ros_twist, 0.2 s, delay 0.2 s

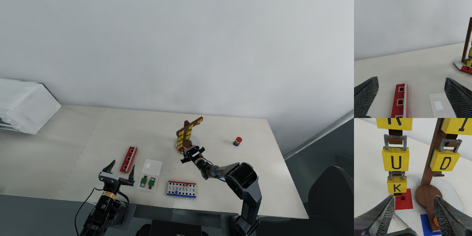R 373 -28 83, 77 49 -42, 57 -81 10, 57. L 177 294 212, 98 -8 -17, -10 -98 -15, 100. Camera -56 18 917, 63 4 -78, 10 -100 2

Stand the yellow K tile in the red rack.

right_twist: {linear: {x: 0.004, y: 0.021, z: -0.017}, angular: {x: 0.07, y: 0.03, z: 0.06}}
right_gripper: {position: 0.058}
left_twist: {linear: {x: 0.000, y: 0.000, z: 0.000}, angular: {x: 0.00, y: 0.00, z: 0.00}}
left_gripper: {position: 0.100}
